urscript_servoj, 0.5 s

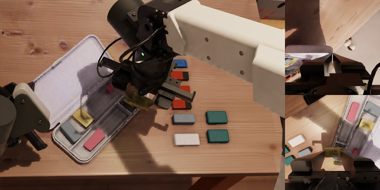R joints 33 111 79 -59 1 60, 292 -107 62, -1 -2 -100, 44 90 -2, 36. L joints -44 92 21 43 -22 34, 311 98 74, 84 -28 -46, 53 57 63, 2. Camera -22 4 696, 45 -16 -88, -6 -99 15
servoj([0.5786, 1.9305, 1.3814, -1.0218, 0.0215, 1.0417]) # right
rq_move(149) # right
servoj([-0.7701, 1.6085, 0.3719, 0.7439, -0.3905, 0.5889]) # left
rq_move(249) # left

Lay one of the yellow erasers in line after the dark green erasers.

servoj([0.3559, 1.8492, 1.2476, -0.9511, 0.0187, 0.6312]) # right
rq_move(179) # right
rq_move(255) # left
